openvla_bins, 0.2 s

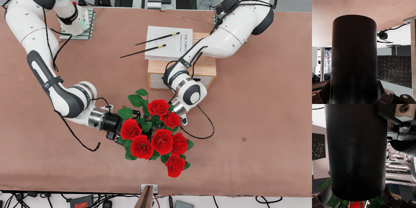R -41 115 743, 96 27 -11, 29 -90 31, 89. L -58 147 858, -77 63 -3, 62 74 -25, 79. Camera 1045, 1 -32 -95

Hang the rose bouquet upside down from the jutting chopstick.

128 128 128 128 129 127 255 128 128 128 128 128 128 112
